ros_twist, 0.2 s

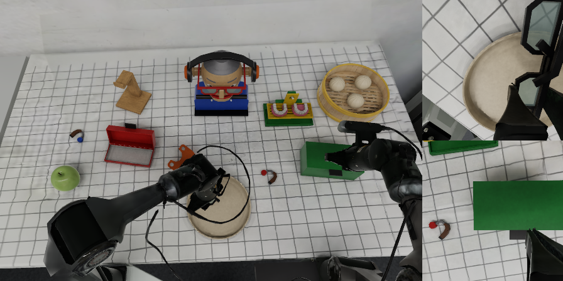R 275 -347 139, 31 -4 -95, -14 -99 0, 0. L 208 29 67, 0 -2 -100, 76 -65 1, 31. Camera 4 3 857, 44 1 -90, -3 -100 -3

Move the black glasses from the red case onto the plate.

right_twist: {linear: {x: 0.000, y: 0.000, z: 0.000}, angular: {x: 0.00, y: 0.00, z: 0.00}}
right_gripper: {position: 0.000}
left_twist: {linear: {x: -0.057, y: -0.095, z: -0.001}, angular: {x: 0.00, y: 0.00, z: -0.24}}
left_gripper: {position: 0.025}
